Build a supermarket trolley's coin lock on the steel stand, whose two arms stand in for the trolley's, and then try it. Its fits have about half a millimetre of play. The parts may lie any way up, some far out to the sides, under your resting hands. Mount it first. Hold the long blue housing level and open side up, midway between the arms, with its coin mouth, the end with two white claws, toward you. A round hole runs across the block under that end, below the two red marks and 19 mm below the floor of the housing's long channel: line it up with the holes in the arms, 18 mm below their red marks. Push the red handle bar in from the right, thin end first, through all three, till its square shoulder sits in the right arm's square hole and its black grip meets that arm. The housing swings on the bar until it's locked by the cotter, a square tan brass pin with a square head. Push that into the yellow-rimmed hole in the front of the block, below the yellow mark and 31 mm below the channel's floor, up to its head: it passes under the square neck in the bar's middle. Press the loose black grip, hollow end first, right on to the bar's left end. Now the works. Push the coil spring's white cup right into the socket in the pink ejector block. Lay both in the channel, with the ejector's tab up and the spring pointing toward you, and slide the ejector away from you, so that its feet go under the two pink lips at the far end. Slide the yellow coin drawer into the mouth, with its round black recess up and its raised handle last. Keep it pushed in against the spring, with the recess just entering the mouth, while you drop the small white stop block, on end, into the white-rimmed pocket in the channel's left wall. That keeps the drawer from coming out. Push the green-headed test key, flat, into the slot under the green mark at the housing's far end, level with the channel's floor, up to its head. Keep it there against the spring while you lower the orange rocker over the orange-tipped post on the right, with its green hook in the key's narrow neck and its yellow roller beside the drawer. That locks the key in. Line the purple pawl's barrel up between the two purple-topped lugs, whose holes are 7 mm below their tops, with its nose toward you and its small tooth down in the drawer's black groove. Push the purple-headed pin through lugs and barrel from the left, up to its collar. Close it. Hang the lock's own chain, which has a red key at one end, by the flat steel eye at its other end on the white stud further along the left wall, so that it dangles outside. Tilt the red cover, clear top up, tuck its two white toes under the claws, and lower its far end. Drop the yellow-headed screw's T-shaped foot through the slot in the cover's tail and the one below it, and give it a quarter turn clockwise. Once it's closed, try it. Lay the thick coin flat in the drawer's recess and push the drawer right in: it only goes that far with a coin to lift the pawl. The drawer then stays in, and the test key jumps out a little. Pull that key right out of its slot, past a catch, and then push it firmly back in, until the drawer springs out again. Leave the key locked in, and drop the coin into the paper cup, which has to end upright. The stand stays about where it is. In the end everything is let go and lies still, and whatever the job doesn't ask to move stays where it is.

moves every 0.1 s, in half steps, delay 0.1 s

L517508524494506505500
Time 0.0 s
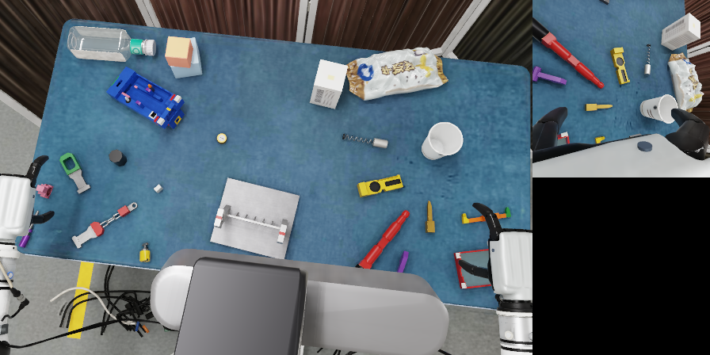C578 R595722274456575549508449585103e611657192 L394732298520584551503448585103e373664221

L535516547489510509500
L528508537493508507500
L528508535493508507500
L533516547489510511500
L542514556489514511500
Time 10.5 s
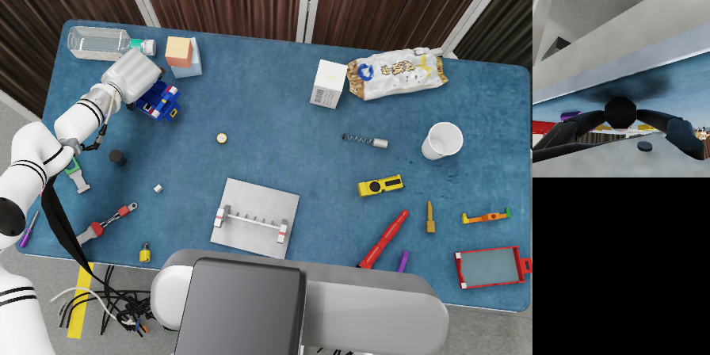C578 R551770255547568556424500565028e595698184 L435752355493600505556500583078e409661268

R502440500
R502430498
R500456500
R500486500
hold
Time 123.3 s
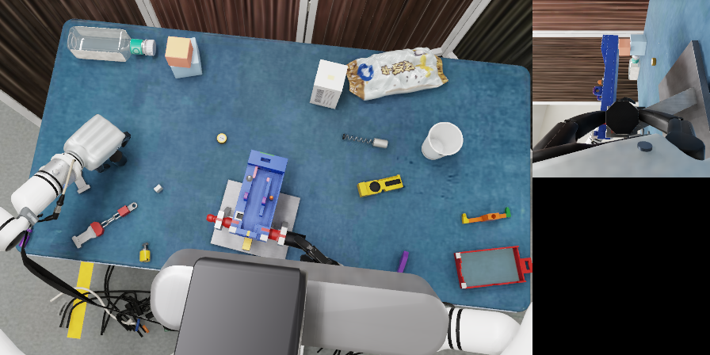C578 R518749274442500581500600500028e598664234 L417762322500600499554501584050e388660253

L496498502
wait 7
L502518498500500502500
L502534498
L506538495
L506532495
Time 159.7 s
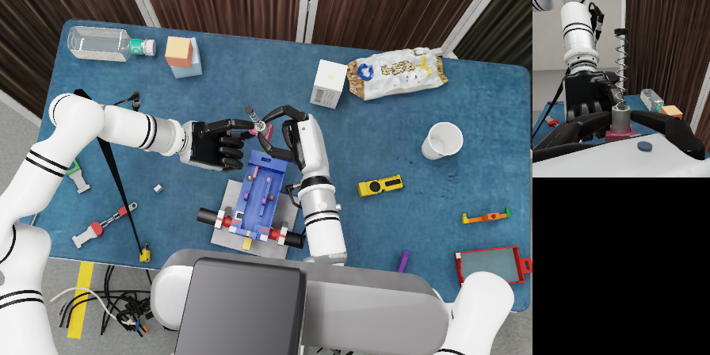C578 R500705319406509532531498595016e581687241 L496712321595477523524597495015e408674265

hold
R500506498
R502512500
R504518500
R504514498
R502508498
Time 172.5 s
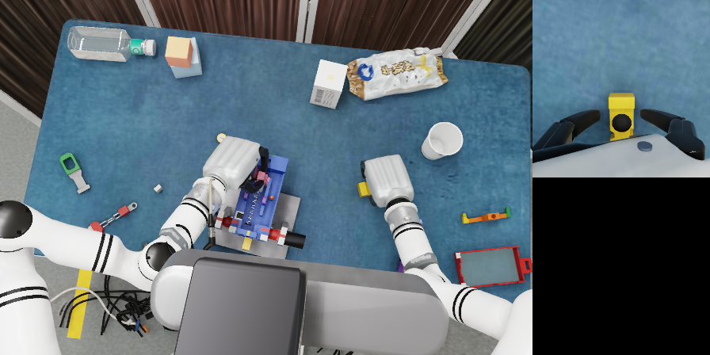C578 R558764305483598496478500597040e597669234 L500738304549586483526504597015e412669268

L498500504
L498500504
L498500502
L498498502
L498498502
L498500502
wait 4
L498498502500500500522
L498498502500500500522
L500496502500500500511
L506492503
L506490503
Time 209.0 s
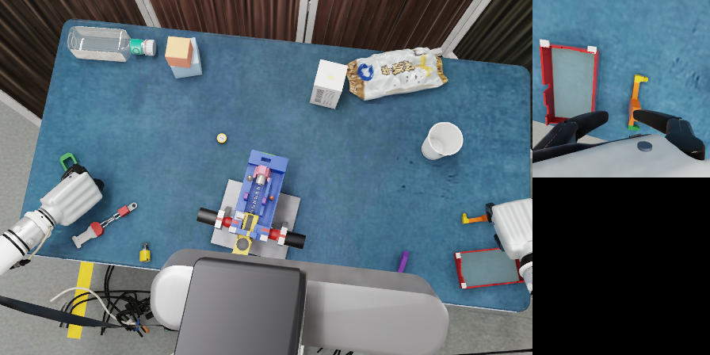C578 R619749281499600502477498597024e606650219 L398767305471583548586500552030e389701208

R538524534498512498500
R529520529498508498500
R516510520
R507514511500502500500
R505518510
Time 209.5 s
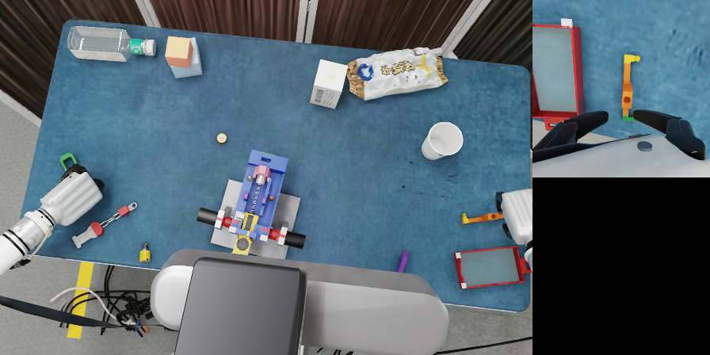C578 R626754287500600500484500599024e606656222 L398767305471583548586500552030e389701208

R505520506
R506516503
R504516502500502500500
R504514502
R504514504
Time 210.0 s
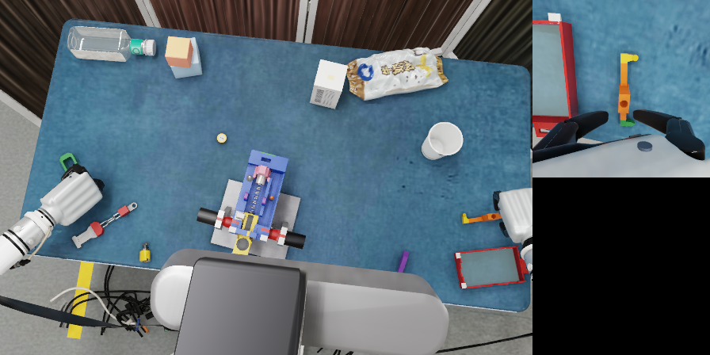C578 R627759288500600500485500599025e605661222 L398767305471583548586500552030e389701208

R504512504
R502508502
hold
hold
hold
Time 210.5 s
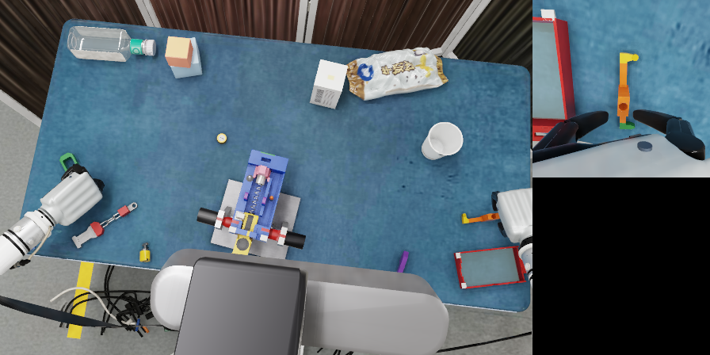C578 R627761288500600500485500599025e605664222 L398767305471583548586500552030e389701209

R502516502498504500500 L495514507
R500534502 L490530515
R500536500 L490530515
R502528500 L493522513
R502512502500500500472 L497510508502500498467
R500504500500500500472 L500502504502500498467
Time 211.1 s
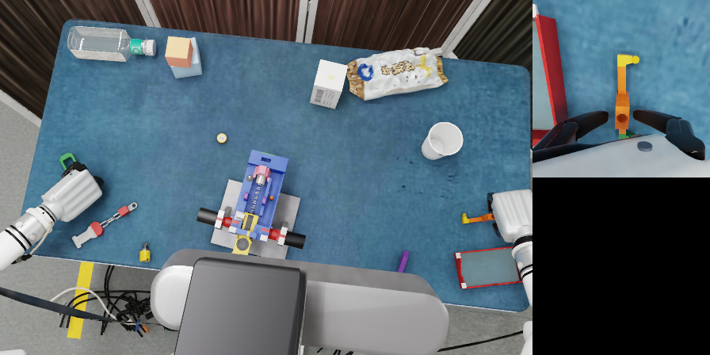C578 R627767288500600499487501599011e604669222 L395773308471582549586500551019e391702216

R502500500500500500492 L502500500500500498485
R500500500500500500492 L502500500498500500485
R500500500500500500492 L500500498500500500485
R500480500 L498482498
R500460500 L498462498
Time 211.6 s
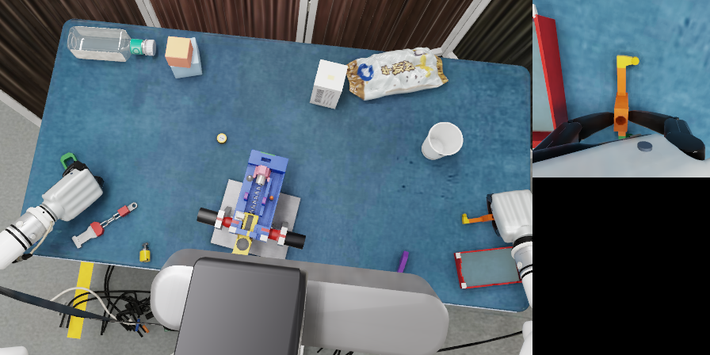C578 R627767288499600499487501599012e604667223 L396772307472583548586499552019e390701215

R503436506 L498438502
R501426506 L496430500
R500452504 L494456501
R498484502 L494488499
L496500498
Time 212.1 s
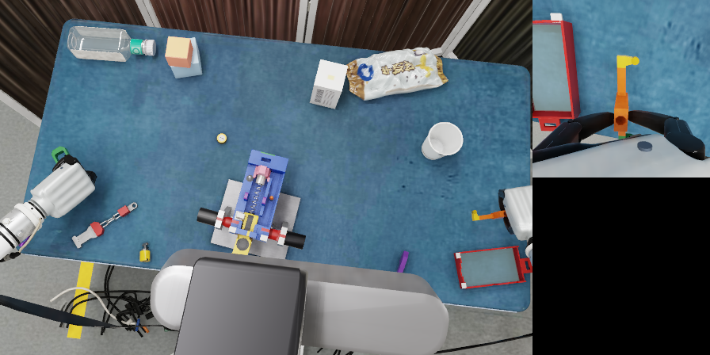C578 R627755288499600499487501599012e605656223 L396761308472582549586499551019e387698209

hold
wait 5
R474478517500496500492
R449456534500492500492
R427438550502490502492
R421434551500490500492
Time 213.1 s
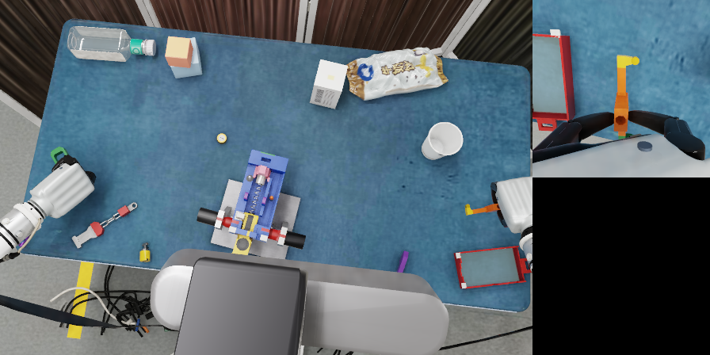C578 R621749293500600499483501599012e603650225 L396761308471582549586499551019e387698209

R415430551500490502492
R415428549500490502492
R417430547500490502492
R415428547500488502492
R414432545500488500492
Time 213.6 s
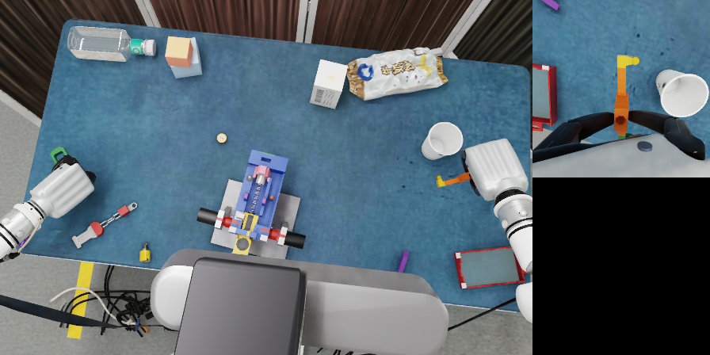C578 R598729306500600499472501596012e595632230 L395761308471582549586499551019e387698209

R410436546500488500492
R418460539500490500492
R429480532500490500492
R432494525498492502492
R452496519500494502492
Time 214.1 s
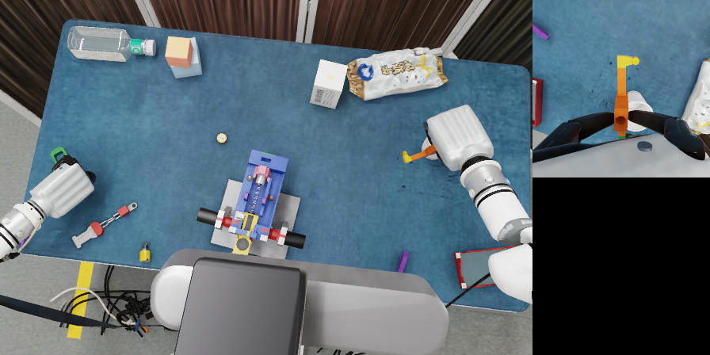C578 R580720315501600499465501593012e588624232 L395761308471582549586499551019e387698209

R448500518500494502492
R440502521498492500492
R424502522498490502492
R450500517500492500492
R449502513500494502492
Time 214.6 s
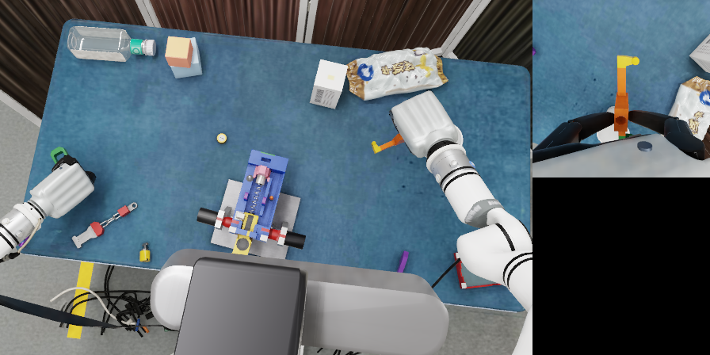C578 R564720321500600499457501590012e582624238 L395761308471582549586499551019e387698209

R439502515500492500492
R423500516500490502492
R447500510500494502492
R449502508500494500492
R437502509498492500492
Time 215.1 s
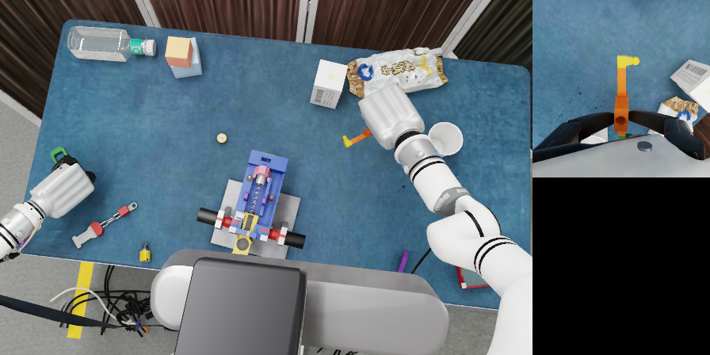C578 R551720324501600500452500588012e576624242 L395761308471582549586499551019e387698209

R422502508498490502492
R449500508500492500492
R446500504500492500492
R436502503500492500492
R424502500500490502492
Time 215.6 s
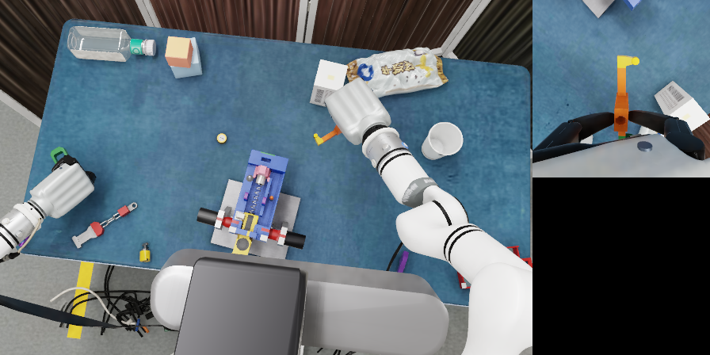C578 R534719325500600499445501584012e569625246 L395761308471582549586499551019e387698209

R448502500500494502492
R448500500500494500492
R435500497500492500492
R425500494500490500492
R449500495500494500492
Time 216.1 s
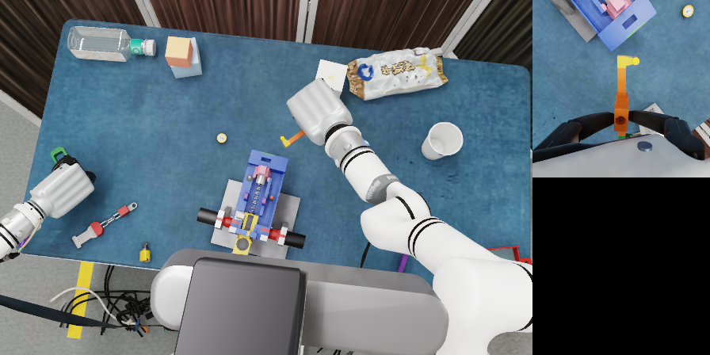C578 R518720325500600499440501580012e560625249 L395761308471582549586499551019e387698209

R449502493500494502492
R439504490500492502492
R424504488500490500492
R445500494500494500492
R451514491500494500492
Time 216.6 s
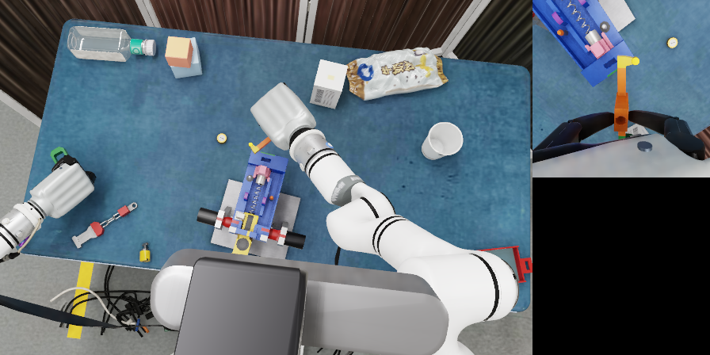C578 R505720323500600499435501576012e552625251 L395761308471582549586499551019e387698209

R446528488500494500492
R436536483498492500492
R457522491
R459526490500494502492
R451538489502494502492
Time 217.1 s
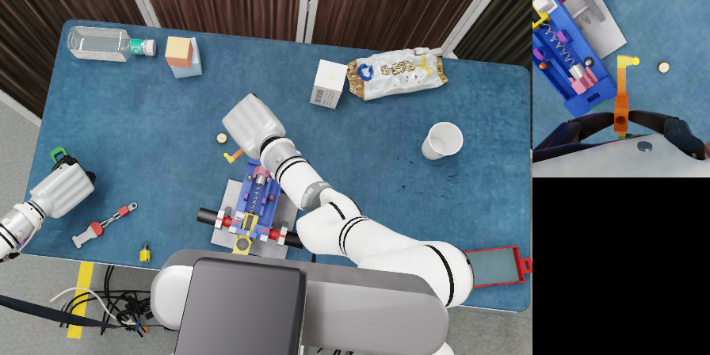C578 R492727320500600499431501572012e542630253 L395761308471582549586499551019e387698209

R442548482500492500492
R459532488
R459530490500496502492
R450538487500494502492
R442546480500492500492
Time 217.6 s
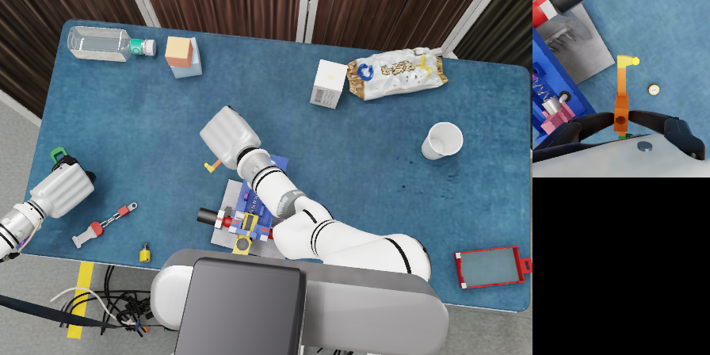C578 R480737316500600499427501568012e534639256 L395761308471582549586499551019e387698209

R461530488
R459530488500496502492
R450538487500494502492
R443546478498492500492
R460532484
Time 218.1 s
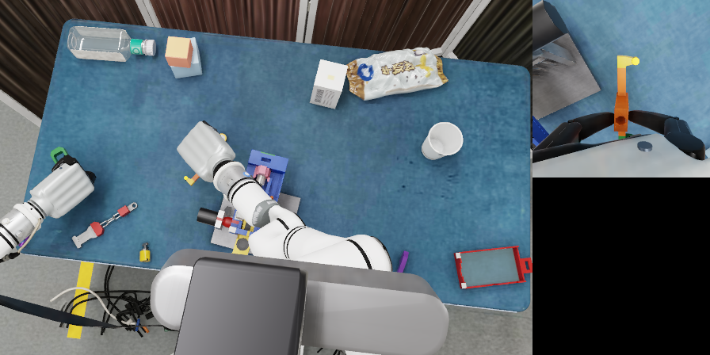C578 R468747312500600499423501564012e526649255 L395761308471582549586499551019e387698209

R462532486500496502492
R454542485500496502492
R448550479500494500492
R464532486
R477540490
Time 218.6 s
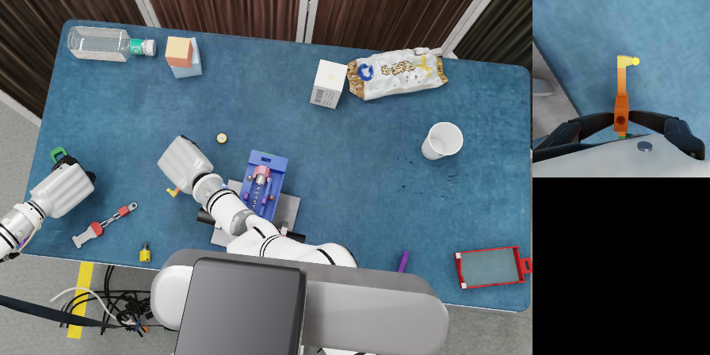C578 R458756308500600499421501561012e519660253 L395761308471582549586499551019e387698209

R479554494500498500492
R489548491
R496534498
R498532502
R502526496498500502526
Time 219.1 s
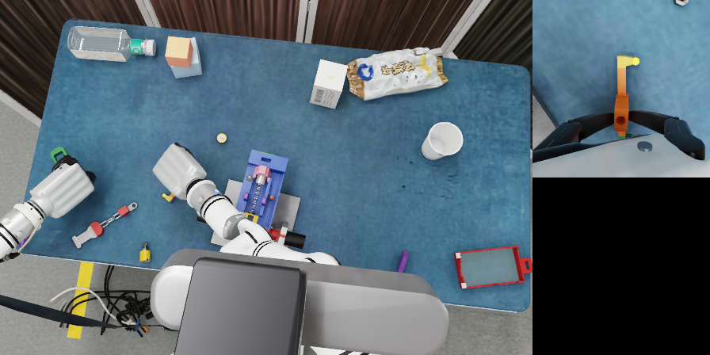C578 R455765308501600500420500560012e518669251 L395761308471582549586499551019e387698209

R502510498498500502526
R502502502498502500517
R500502500498502500505
hold
hold
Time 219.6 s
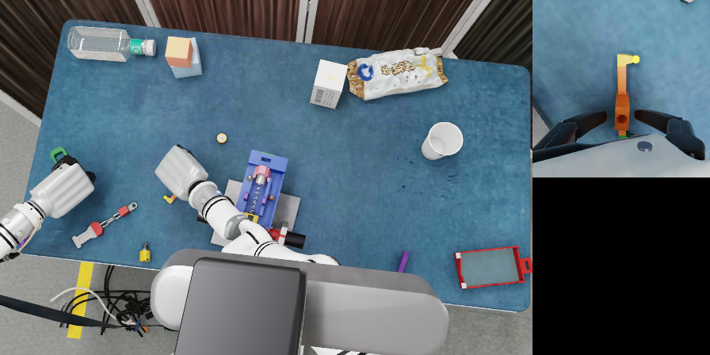C578 R455767308500600499420501560028e518670251 L395761308471582549586499551019e387698209

hold
R498486498
R500470498
R498454502
R500452502
R500470500
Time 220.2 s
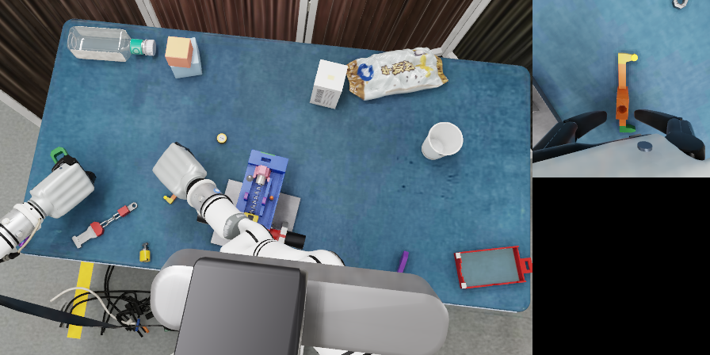C578 R455760307500600499420501560028e518665252 L395761308471582549586499551019e387698209

R500490500
hold
hold
hold
R515476506501504506500 L526492515495500492490
R532454515501508512500 L549484529492500485490
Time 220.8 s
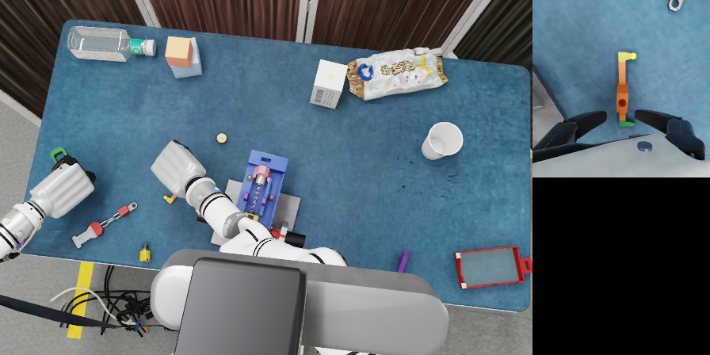C578 R456757307499600499420500560028e520661254 L397761308473584547585498552019e387698210

R532454519503508512500 L550482531497502486490
R534456514501508512500 L547484529495500487490
R538450512500510516500 L556482532492498483490
R543442522502512518500 L563476540494500483490
R530462513501506512500 L543484528495500488490
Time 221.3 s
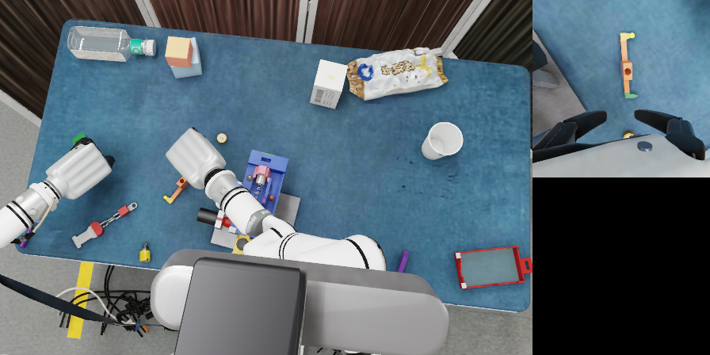C578 R465744312486599501426489567028e530653257 L411756317486590541584489553019e387698216

R534464512501508512506 L545484525495502488490
R542458514502510516506 L553482528492500483490
R550448521502512518500 L562478536494500481490
R536464512501508512500 L543486526495500487490
R538476512501510514505 L547486521495500487490
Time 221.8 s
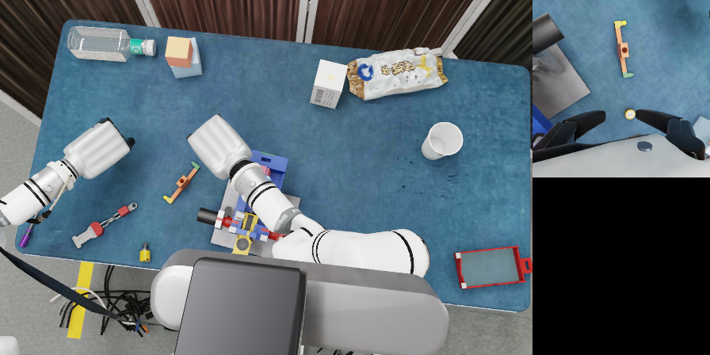C578 R474734315475597505433479571030e542649259 L423751324499593536582480554019e388698224

R545480511500512518505 L555484524492500483490
R558478520502514520505 L567478529492500479490
R540484514502510516500 L547484521495500487490
R541494510502510516506 L546486517495500487490
R547498507502512518505 L556482520490498481490
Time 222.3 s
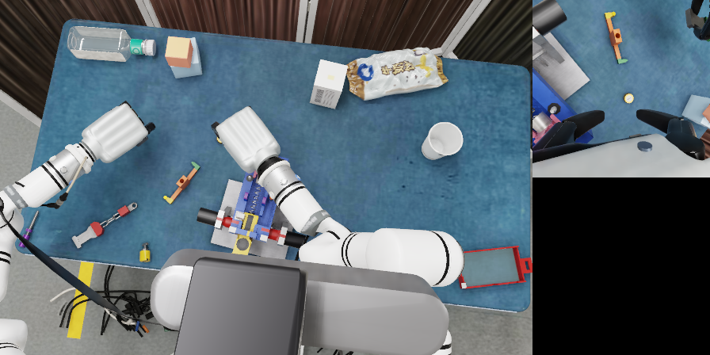C578 R484729318461592509444469576033e552651259 L435747329511595530578473556019e391698230

R557504510502514520500 L571476523489500477490
R539504506501510514500 L548484517494500485490
R541504506501510514506 L547486511494500485490
R545500503502510518506 L560482512492498481490
R557504504502514520505 L572474514491500477490
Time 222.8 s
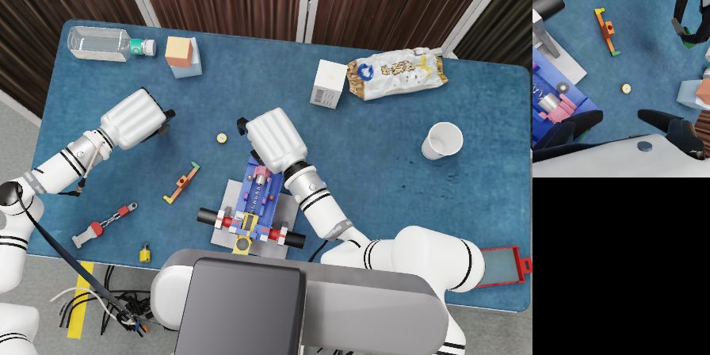C578 R496729320448584515457460581036e561659258 L450742333527593523572464559019e395699236

R540502502501510514500 L551482509494500485490
R540504500501510514506 L549484505492500485490
R546502497502512518505 L561480504490498479490
R558506496500514520500 L574474500489500477490
R538502496501510514500 L550484499494500485490
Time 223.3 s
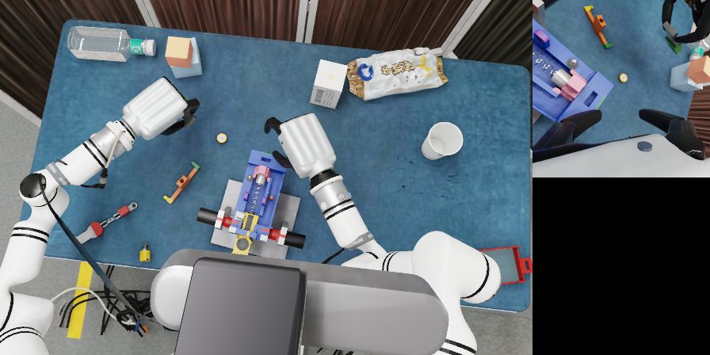C578 R507729319437575521473453584038e569666255 L465736335543589515565458563019e400701239

R540502494501510514506 L550484497494500485490
R545500491502510518506 L560480494490498479490
R557504492502514520505 L573472488489500475490
R537504492501510514500 L549484491494500485490
R535500488501510512506 L547484487494500485490
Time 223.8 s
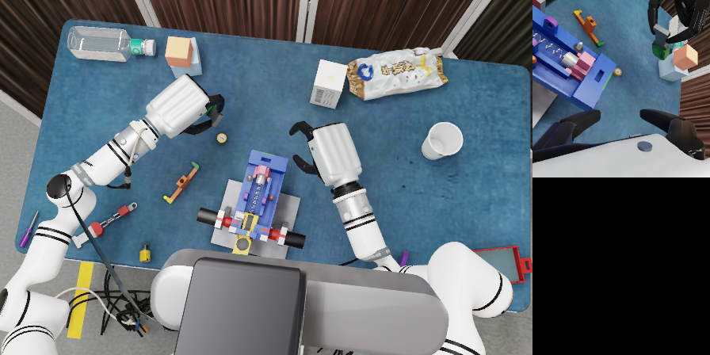C578 R518730318430565529487449585040e576673250 L478732333556582510557452566019e405704239

R543492485502512518506 L556480482492500479490e513510495
R553492484502514522505 L570476476489500477490e517514494
R537496488501508514500 L548484483490500483490
R537492486501508512500 L546484479492500485490
R544484481502512518500 L554480476490498479490
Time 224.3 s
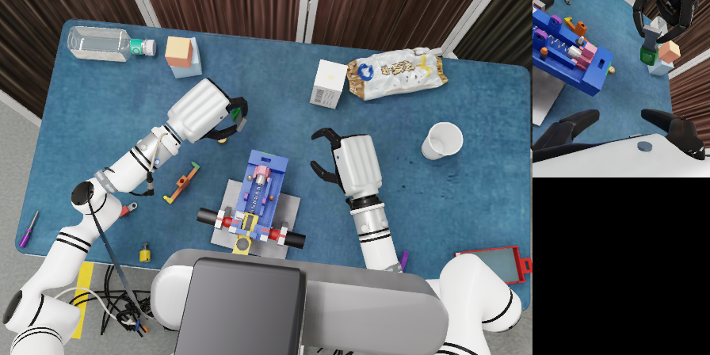C578 R527727314424554536502446584043e581678246 L490727329569573505549449571019e409708237

R554482480502514520500 L567476467491500477490
R537486486501510514500 L548484477492500483490
R533488488501510514500 L546484475492500483490e517512488
R533486486502510518500 L553480470492500481490e522516484
R539486486502512520500 L566474459487502475490
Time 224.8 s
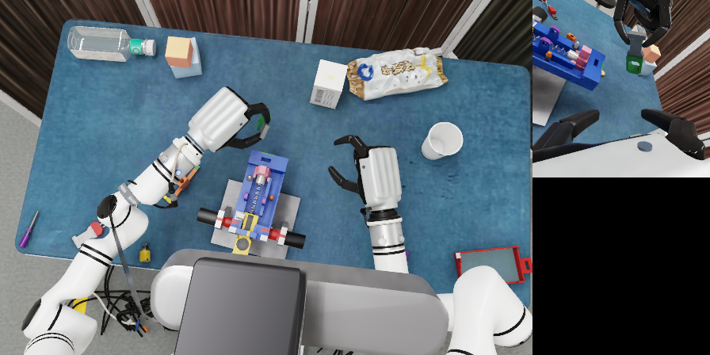C578 R536724311421542544517446583043e586680242 L502723323579562502540446574019e414712234

R525490489501510514500 L545482473492500483490
R496504504501506506500 L543484473492498485490
R475512515 L547482469490498481490
R469512515 L552478460487504477490
R475510515 L541482469488502481490
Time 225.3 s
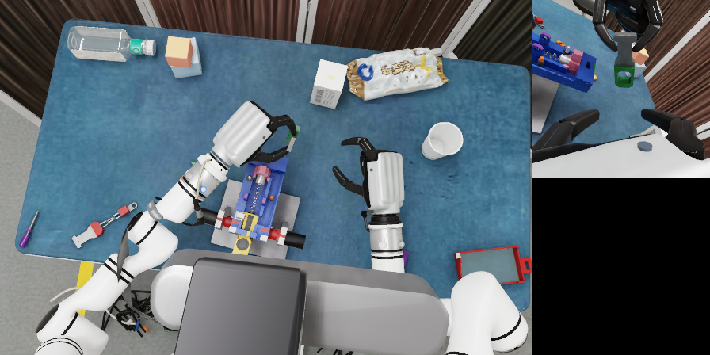C578 R536724312420536548526447581043e585684240 L516718315588548499531446578019e418714231

R487506507 L526486481493502489490
R496502502 L522488484493502489490
L521490486497500492490
L522488484495502490490
L519488486497502490490
